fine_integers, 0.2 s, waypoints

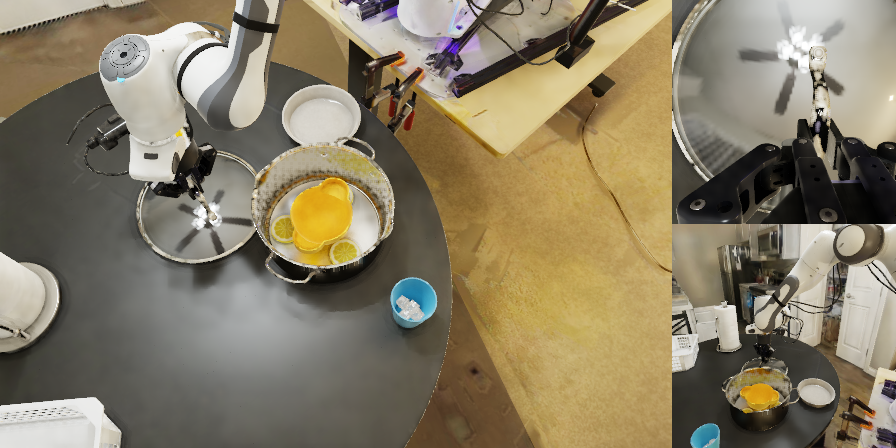R 645 6 65, -1 0 -100, -100 0 1, 16. Camera 768 547 904, -29 -33 -90, -74 67 0
64522,607,6513,22202,-22184,-96,1587

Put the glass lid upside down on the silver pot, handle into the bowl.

66007,-1296,10706,22225,-22157,-76,5
